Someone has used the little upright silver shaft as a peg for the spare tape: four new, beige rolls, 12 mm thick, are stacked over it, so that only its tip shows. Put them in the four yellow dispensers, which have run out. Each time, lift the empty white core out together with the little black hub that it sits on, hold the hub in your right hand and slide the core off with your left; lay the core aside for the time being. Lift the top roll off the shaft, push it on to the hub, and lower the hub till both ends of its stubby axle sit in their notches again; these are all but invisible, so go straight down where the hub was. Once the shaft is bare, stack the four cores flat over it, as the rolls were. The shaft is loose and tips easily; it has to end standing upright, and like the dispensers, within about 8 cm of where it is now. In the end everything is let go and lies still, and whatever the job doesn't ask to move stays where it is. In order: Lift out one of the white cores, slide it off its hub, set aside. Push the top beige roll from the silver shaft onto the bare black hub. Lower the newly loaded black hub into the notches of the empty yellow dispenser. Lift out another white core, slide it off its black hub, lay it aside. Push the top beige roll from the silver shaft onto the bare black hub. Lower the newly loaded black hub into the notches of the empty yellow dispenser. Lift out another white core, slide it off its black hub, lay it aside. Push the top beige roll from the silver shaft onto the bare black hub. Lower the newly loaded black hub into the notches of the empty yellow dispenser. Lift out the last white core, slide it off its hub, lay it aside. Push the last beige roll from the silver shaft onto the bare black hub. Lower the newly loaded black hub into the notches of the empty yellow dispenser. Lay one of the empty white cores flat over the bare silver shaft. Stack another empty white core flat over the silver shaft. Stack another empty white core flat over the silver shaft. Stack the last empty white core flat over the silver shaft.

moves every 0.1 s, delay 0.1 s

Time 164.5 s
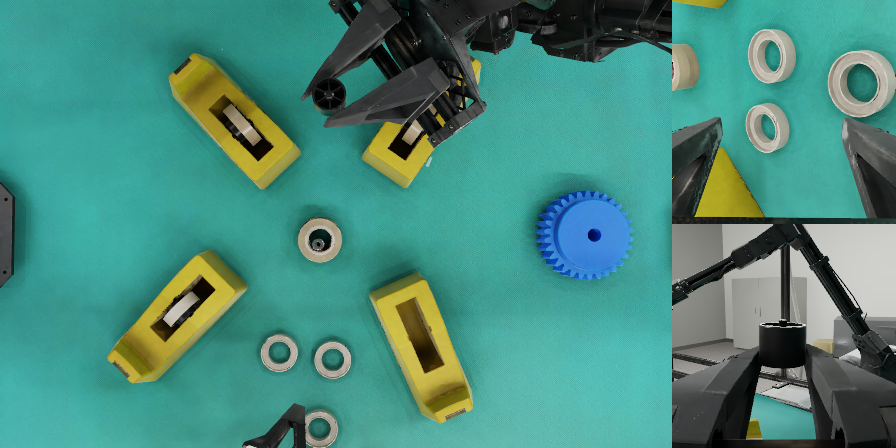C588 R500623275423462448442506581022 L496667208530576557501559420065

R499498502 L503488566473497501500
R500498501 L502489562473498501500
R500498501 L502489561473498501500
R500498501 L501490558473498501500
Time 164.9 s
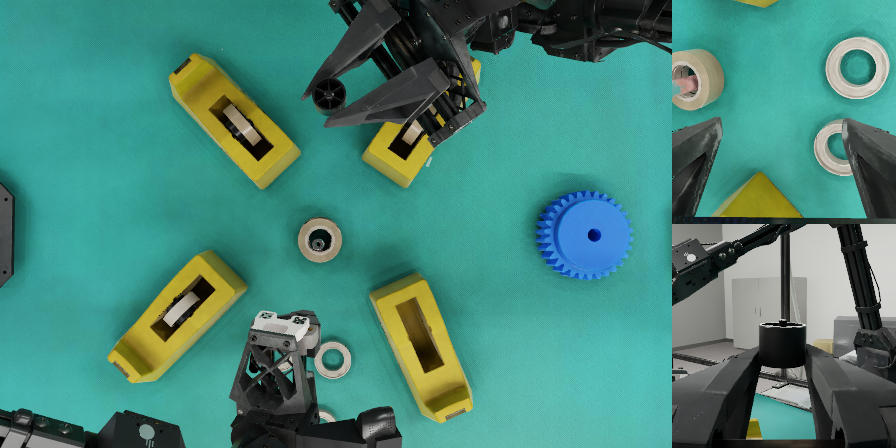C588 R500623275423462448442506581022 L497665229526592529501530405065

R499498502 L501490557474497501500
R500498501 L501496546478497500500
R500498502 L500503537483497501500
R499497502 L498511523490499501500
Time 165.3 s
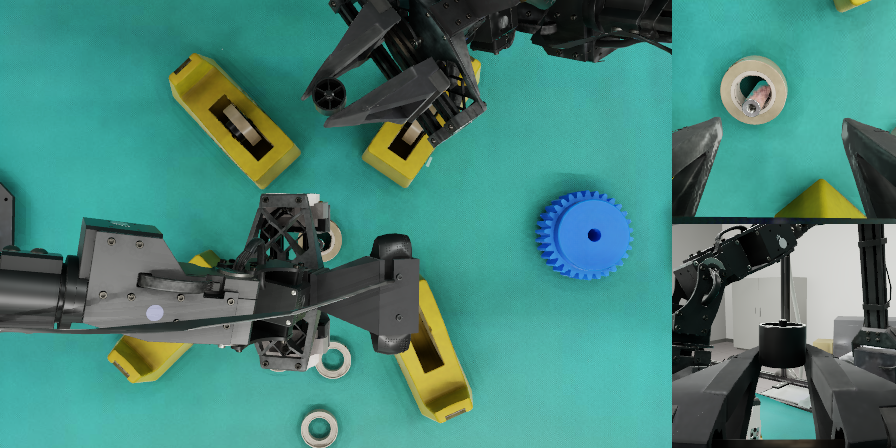C588 R500623275423462448442506581022 L499664246523597504504503400065

R499498502 L499511514495499500500
R499497502 L498511505
R500498501 L497508502
L496506501
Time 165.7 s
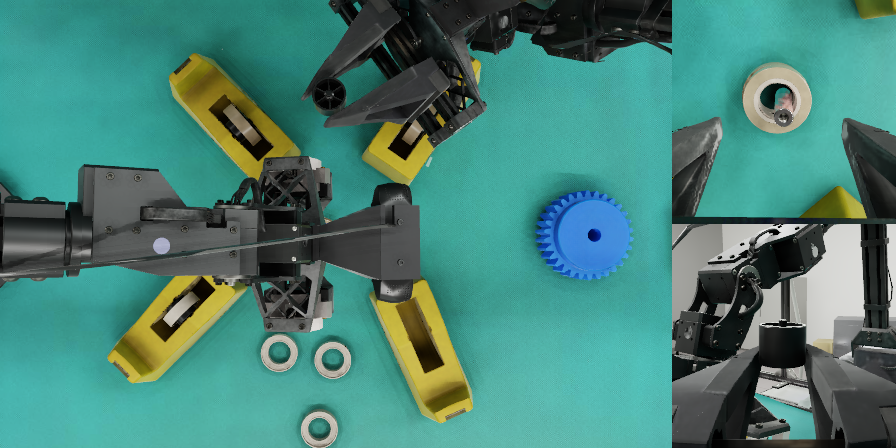C588 R500623275423462448442507581022 L499666248525597499504498400065

R499498502 L496507502
R499497502 L496506503
R499498503 L497504502
R500497501 L496506502
R500497502 L497505502
R500498502 L496505502
R499499501 L496506503
R499497502 L496506501
R499497502 L496506501
R500498502 L497505502
R500499502 L497505503
R499498502 L496506502
R500497501 L497506502
R499498502 L497505502
R500497502 L497505501
R500498501 L497505501
R500498501 L497504503
R499497502 L497504502
R500498501 L497504503
R499498502 L497504502
R499497502 L497504501
R499498502 L498504502
R499498502 L499509502501501500500
L498518503
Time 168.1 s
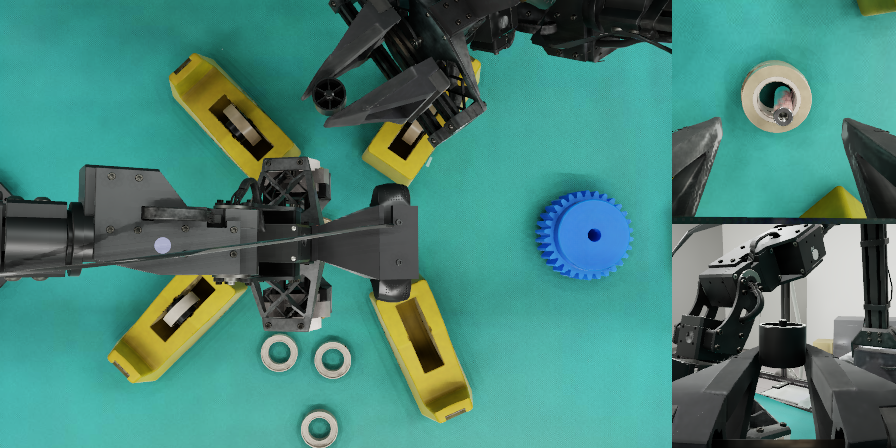C588 R500622275423462448442506581022 L499667248524597499504498400065

R500498501 L499525504502501500500
R500498501 L499528504
R500498501 L499525504
R500499502 L498521502
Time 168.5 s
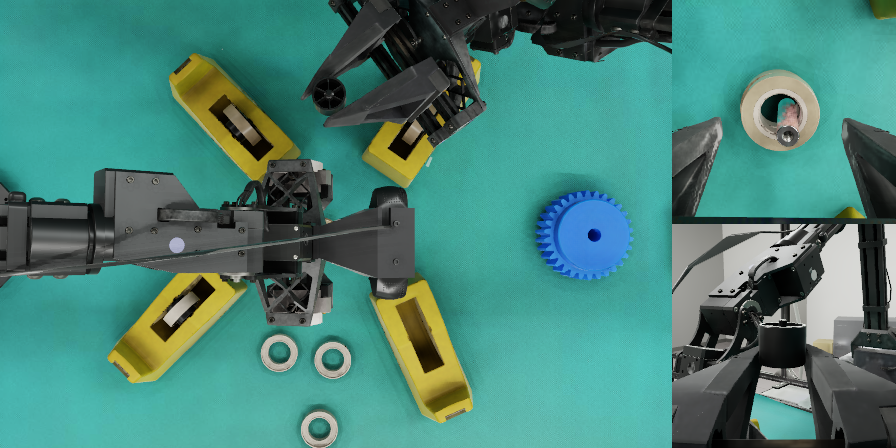C588 R500622275423462448442506581022 L500675249525597500503499400065

R500499502 L498516501
R500498502 L497514502
L497510501
R500498501 L497506501
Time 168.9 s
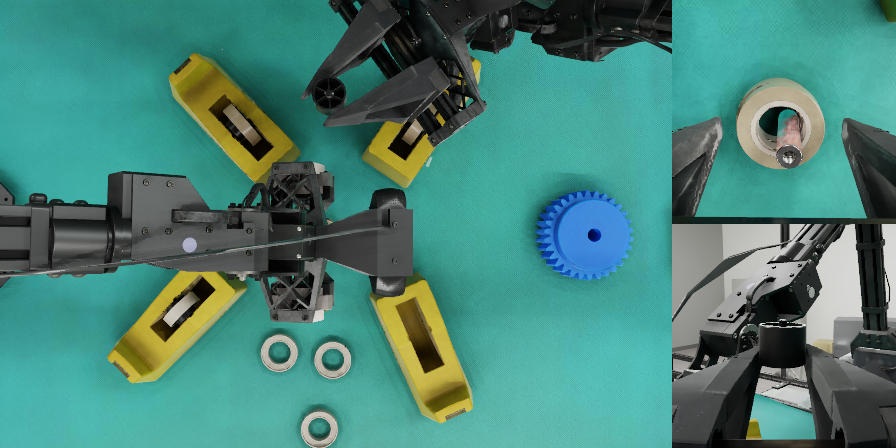C588 R500622275423462448442506581022 L500678249525597500503500400065

L496504502
L497503502
L497503502
L498502500
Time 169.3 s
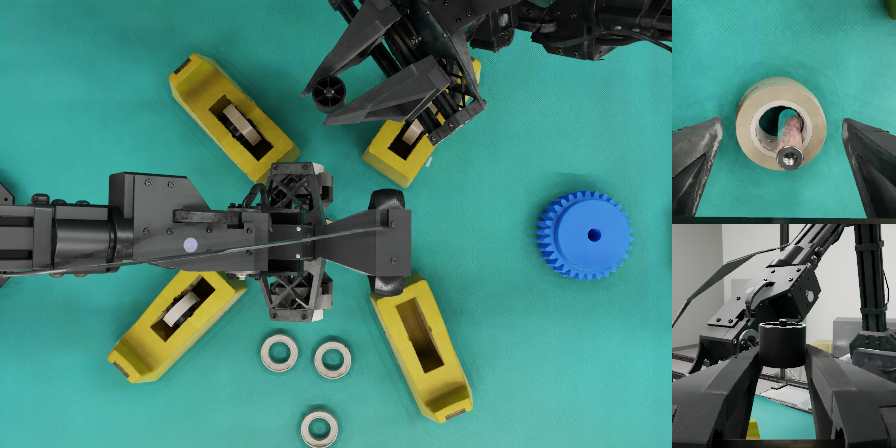C588 R500622275424462448442506581022 L499679249525597501503500400065

L498502502
L498501501
L499501502
L498503501
L498503501
L498502501
L498501501
L499501501
R500500498 L498501501
L498502501
L498502501
L498501501
L498501501
L497502502
L498502501
hold
L498501501
L499501501
hold
L502500500500500499460
L506497501499500498460
L503499501500500499460
L503499501500500499460
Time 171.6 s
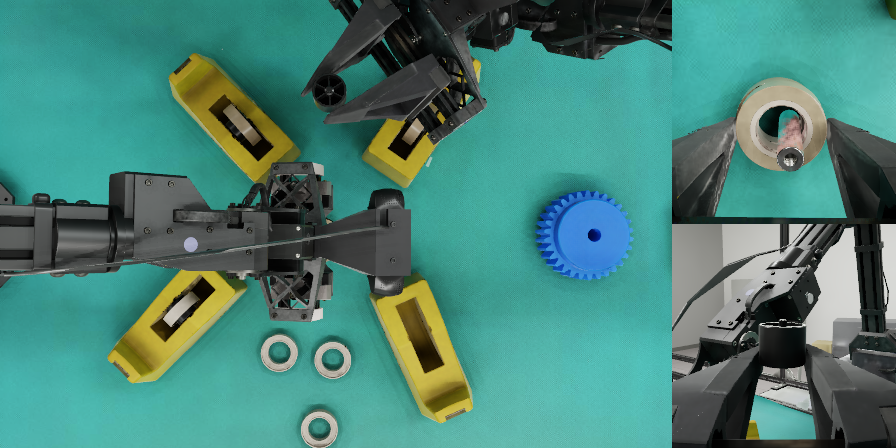C588 R500622275424462448442506581022 L499679249525597500503499400048

L503499500500500499460
L503499501500500499460
L503489498
L504479495500500497490
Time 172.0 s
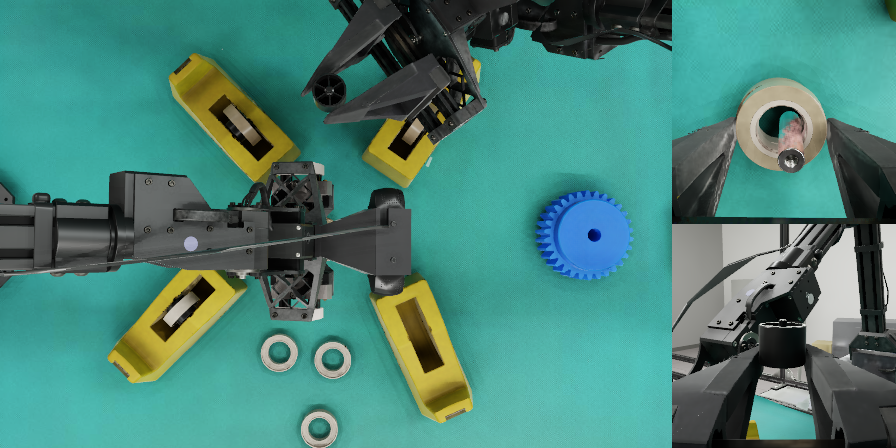C588 R500622275424462448442506581022 L499679249525597500503500400048

L505468496
L507457496500501496490
L501444498500501496490
L494436499500501497490
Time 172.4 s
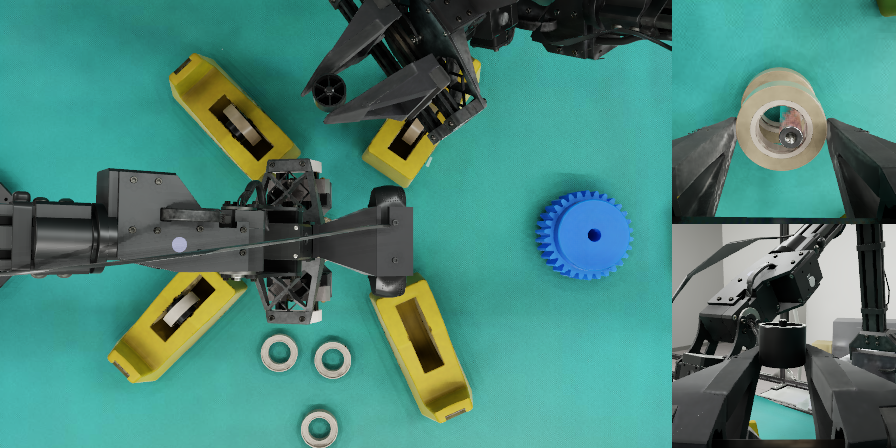C588 R500622275424462448442506581022 L498670249524597501504500400048

L489429502500499496490
L485428504500497494490
L492425507500494492490
L500423510500491490490
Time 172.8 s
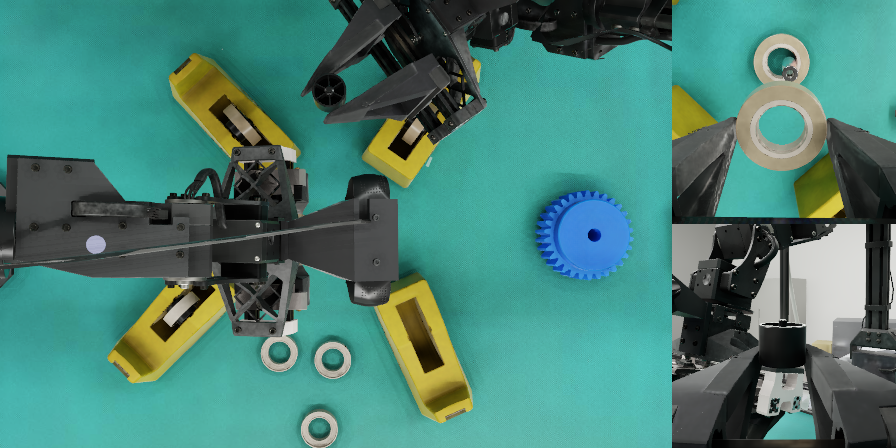C588 R500622275424462448442506581022 L494649250527596501506499400048

L505423510501490490490
L506422510501489489490
L506423514502490489490
L507424518502490490490
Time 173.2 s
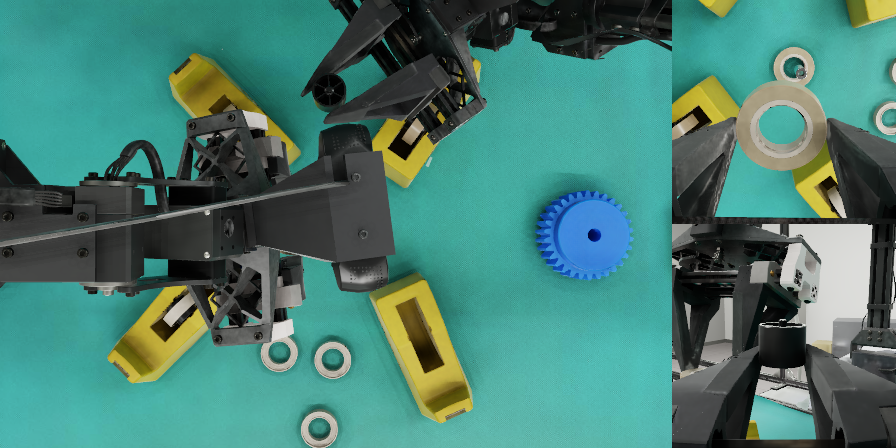C588 R500622275424462448442506581022 L496625254536593506519499402048

L512441533501492492490
L517456546501495495490
L518479551501497497490
L516492548
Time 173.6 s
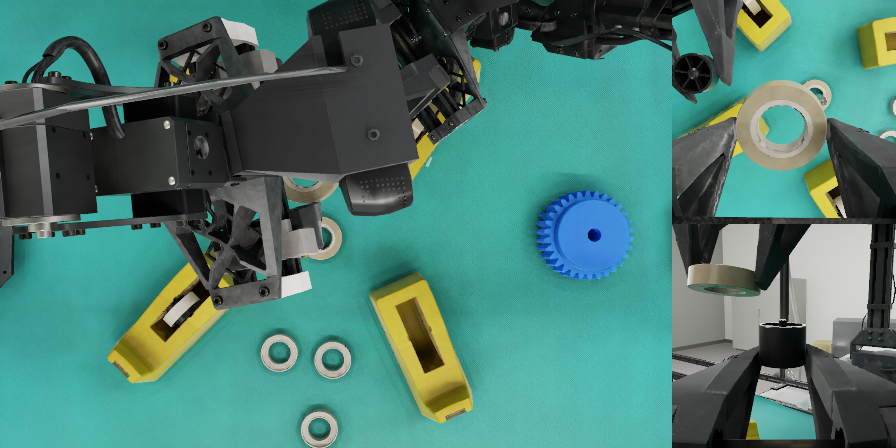C588 R500622275424462448442506581022 L500610267540591510526499403048

L513497534
L512498525
L508496514
L505495506
